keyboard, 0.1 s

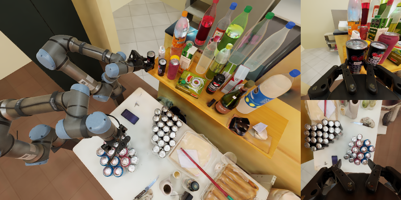R -162 788 138, 6 100 -5, -60 0 -80, 88. L 14 747 665, 74 37 56, 61 -1 -79, 53. Camera 1180, 1 90 44, 100 -1 0

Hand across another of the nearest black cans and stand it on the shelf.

L> d3 f4 w6 x40
